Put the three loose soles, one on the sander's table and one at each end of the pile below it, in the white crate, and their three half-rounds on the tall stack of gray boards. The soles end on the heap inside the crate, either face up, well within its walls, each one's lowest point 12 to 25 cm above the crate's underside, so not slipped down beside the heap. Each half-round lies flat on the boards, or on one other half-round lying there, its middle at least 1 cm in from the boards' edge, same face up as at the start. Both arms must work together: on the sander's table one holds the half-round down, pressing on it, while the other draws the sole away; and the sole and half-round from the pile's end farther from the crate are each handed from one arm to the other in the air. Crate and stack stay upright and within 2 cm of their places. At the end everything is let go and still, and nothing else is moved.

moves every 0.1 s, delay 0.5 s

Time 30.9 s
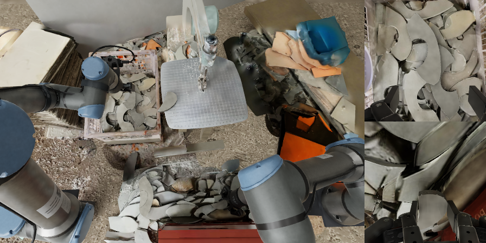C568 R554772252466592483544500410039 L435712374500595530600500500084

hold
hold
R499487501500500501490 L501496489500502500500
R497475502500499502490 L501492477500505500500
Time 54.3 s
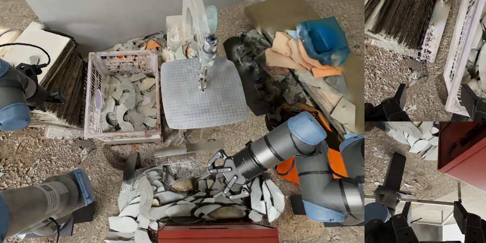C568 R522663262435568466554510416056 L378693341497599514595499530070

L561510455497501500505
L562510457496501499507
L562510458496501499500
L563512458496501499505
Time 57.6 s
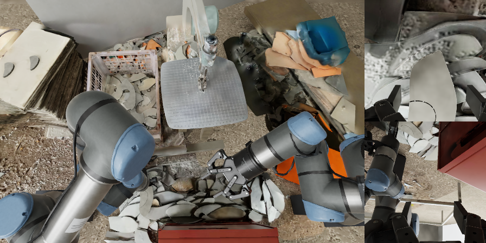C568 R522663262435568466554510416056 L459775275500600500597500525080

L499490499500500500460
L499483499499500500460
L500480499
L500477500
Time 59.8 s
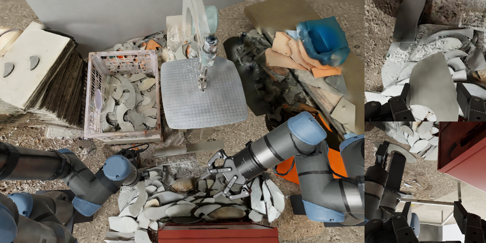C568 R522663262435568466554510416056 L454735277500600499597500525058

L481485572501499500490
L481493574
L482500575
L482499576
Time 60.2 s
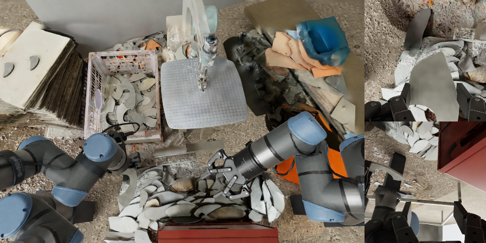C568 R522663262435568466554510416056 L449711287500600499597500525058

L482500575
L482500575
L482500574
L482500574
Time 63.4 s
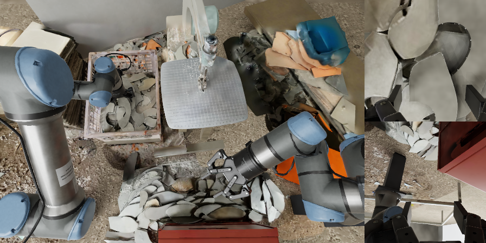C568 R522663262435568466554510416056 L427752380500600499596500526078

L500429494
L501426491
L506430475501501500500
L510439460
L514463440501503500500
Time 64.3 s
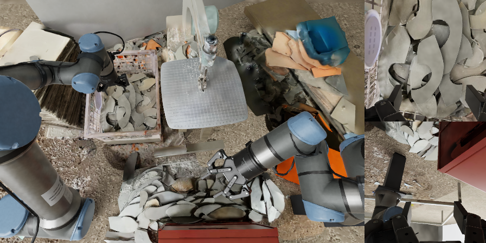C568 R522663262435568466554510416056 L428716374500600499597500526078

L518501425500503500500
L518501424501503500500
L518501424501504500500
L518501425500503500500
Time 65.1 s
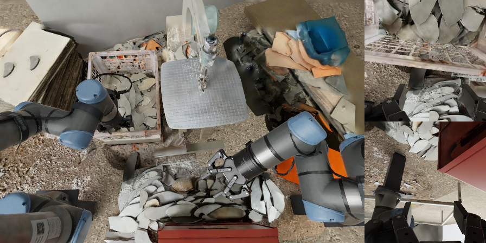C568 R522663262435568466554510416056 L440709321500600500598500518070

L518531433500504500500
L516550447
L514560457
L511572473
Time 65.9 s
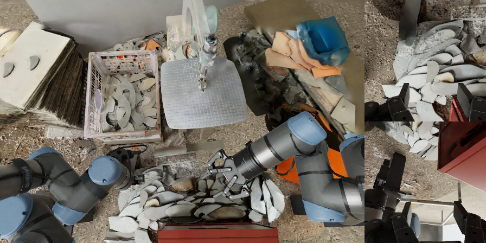C568 R522663262435568466554510416056 L453723270500600500600500510061

L503543496
L501522498
L501509499
hold
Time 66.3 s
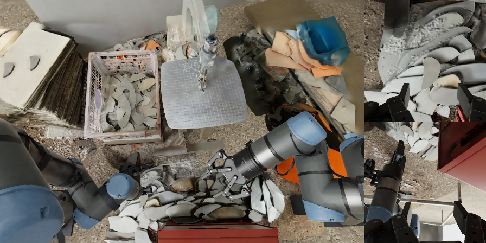C568 R522663262435568466554510416056 L456750264500600500600500510061

hold
hold
hold
L500511500500499500500
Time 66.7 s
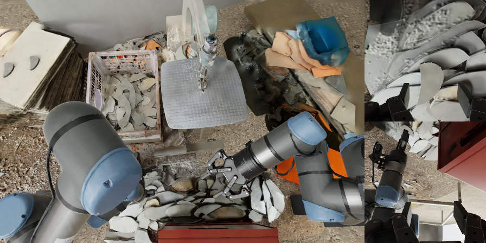C568 R522663262435568466554510416056 L457764263500600499600500510061

L500522500500498500500
L499528500
L500524500500498500500
L500519500500499500495
L500517500500499500495
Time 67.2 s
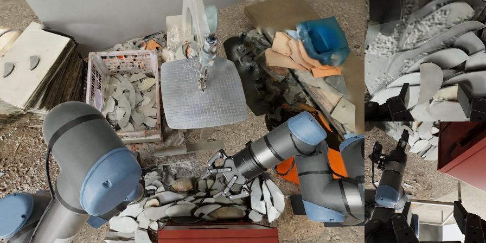C568 R522663262435568466554510416056 L458764263500600500600500510061

L499510500500500500460
L499506500500500500460
L499501500500500500460
L499501499500500501460
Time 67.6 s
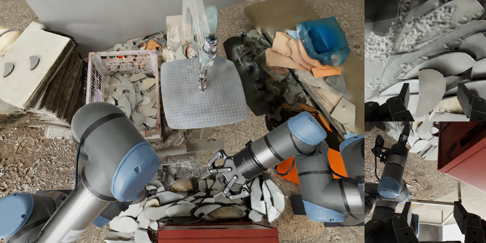C568 R522663262435568466554510416056 L458772263500600500599500512061

L499489499500500501460
L499478499500500501460
L499469500500500500460
L500470500
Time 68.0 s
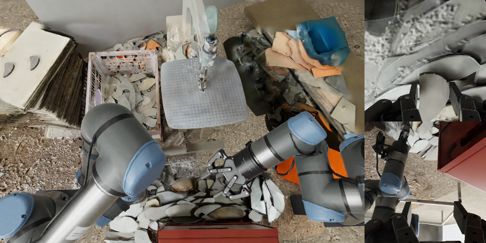C568 R522663262435568466554510416056 L458776263500600500599500512040

L500481500
L500492500
hold
hold
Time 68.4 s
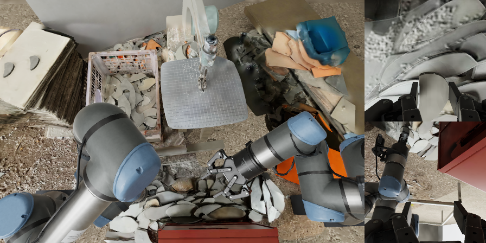C568 R522663262435568466554510416056 L458771263500600500599500512040

L499487502
L499475504
L499454508
L499445509
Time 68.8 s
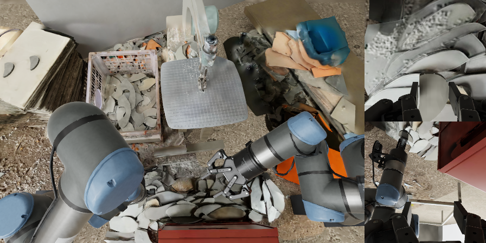C568 R522663262435568466554510416056 L458764263500600500599500512040

L499431512
L499427512
L495423516
L492425519
L482430526
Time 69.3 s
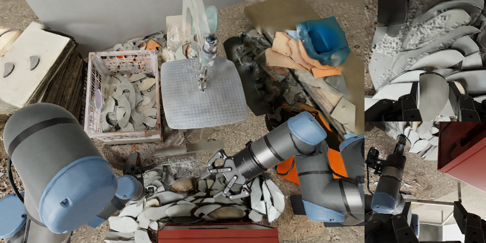C568 R522663262435568466554510416056 L457754265499600499599501513040

L475434531501499499490
L463445538
L456453542
L448467545
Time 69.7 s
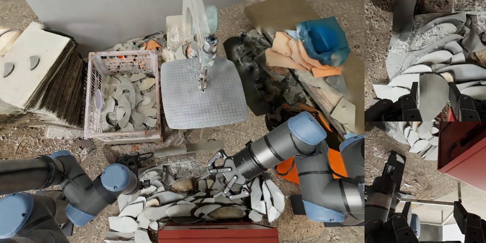C568 R522663262435568466554510416056 L456728269499600499599501512040

L445474547
L442483548
L442486548
L441489548500499500490
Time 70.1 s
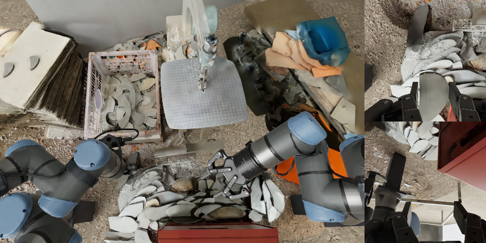C568 R522663262435568466554510416056 L445705281500600500599500513040

L440490548
L439491548
L440492547
L440492547
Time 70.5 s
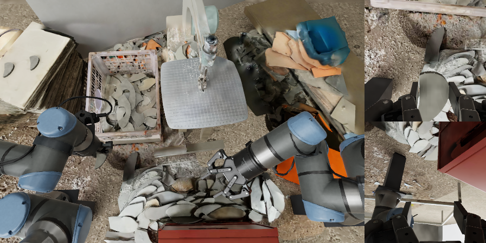C568 R522663262435568466554510416056 L425696298500600500599500513040

L439493547
L438494548
L439495547
L439496547
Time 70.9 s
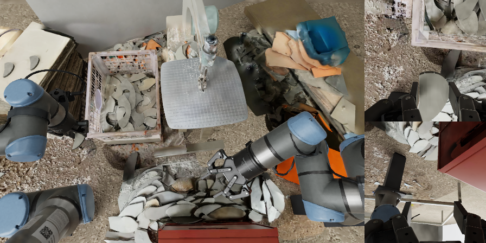C568 R522663262435568466554510416056 L403693316500600500599500514040

L439497546
L438498547500499500490
L438499546
L438499546
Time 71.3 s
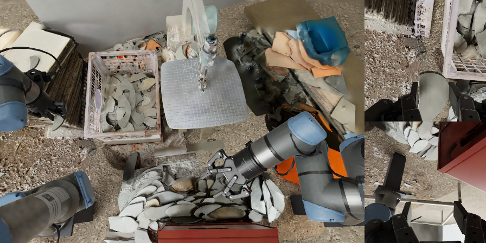C568 R522663262435568466554510416056 L381690334500600500599500514040

L438499546
L439499546
L439500546
L449510538
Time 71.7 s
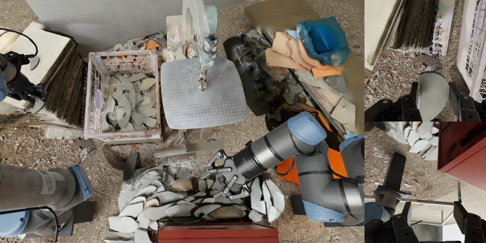C568 R522663262435568466554510416056 L359690351500600500599500515040

L458520532
L477526518
L487525511
L497521503
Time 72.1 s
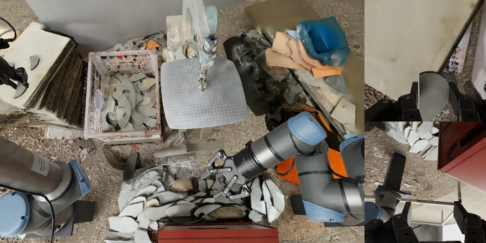C568 R522663262435568466554510416056 L336689368500600500599500515040

L499518501
L500509500
L500504500
hold
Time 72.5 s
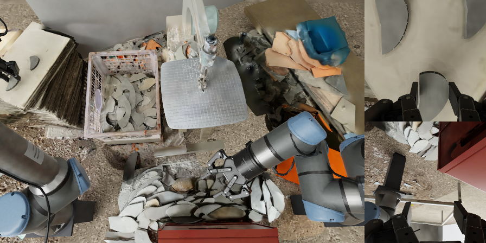C568 R522663262435568466554510416056 L323696379500600500599500515040

hold
L500499500500499500516
L500499500500499500516
L500499500500499500516
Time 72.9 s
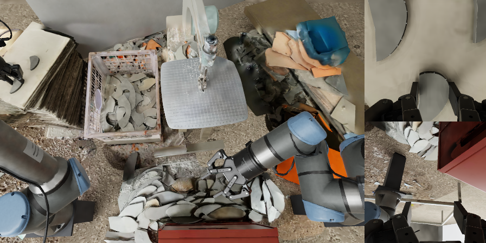C568 R522663262435568466554510416056 L322701379500600500599500515040

L500499500500500500513
hold
hold
hold
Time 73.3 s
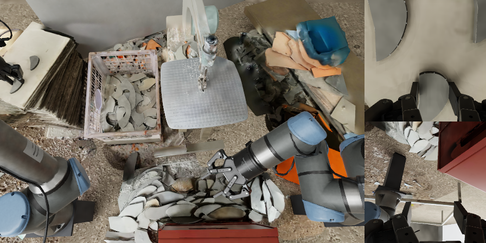C568 R522663262435568466554510416056 L322701379500600500599500516041

hold
L499486500
L500474500
L500460486
L501457473
L501460456
L502468450
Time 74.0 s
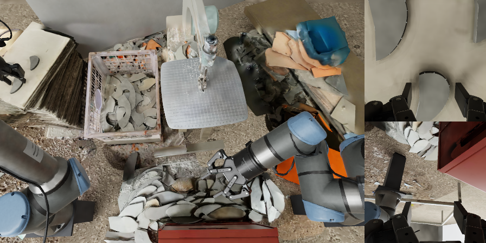C568 R522663262435568466554510416056 L322701379501600500599500516056

L502478454
L501482463
L501491481
L500496492
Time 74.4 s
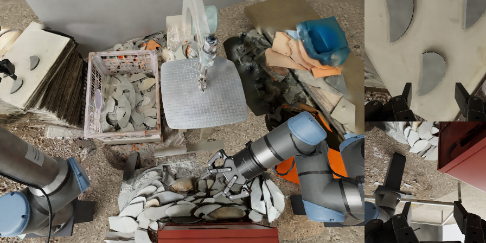C568 R522663262435568466554510416056 L322687373500600500599500516056

hold
hold
hold
hold
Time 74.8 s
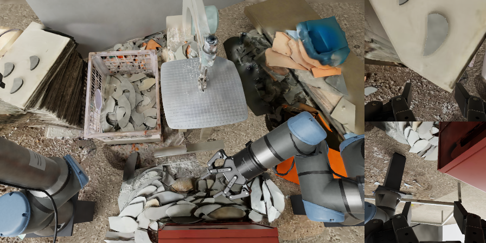C568 R522663262435568466554510416056 L323679358500600500599500516056

hold
hold
hold
hold
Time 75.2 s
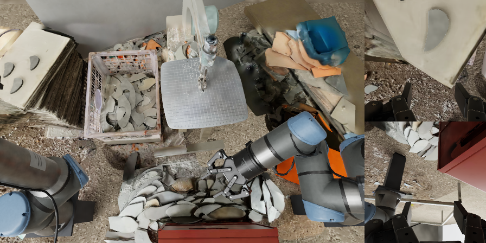C568 R522663262435568466554510416056 L323678357500600500599500516056

hold
hold
hold
hold
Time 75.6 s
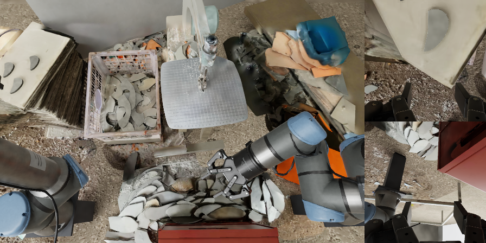C568 R522663262435568466554510416056 L323679357500600500599500516056

done
